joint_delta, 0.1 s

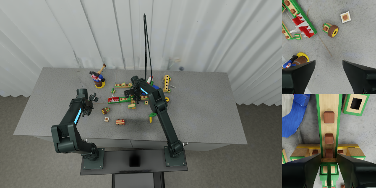R joints 25 147 114 -49 -11 -67, 439 -7 49, -2 24 -97, -100 -5 1, 31. L joints 7 84 51 -33 4 -53, 322 288 190, 34 -1 -94, -82 49 -30, 59. Camera -93 -45 1137, 46 -1 -89, -3 -100 -1

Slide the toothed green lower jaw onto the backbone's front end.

R498497491510497498484 L500500500500500500501
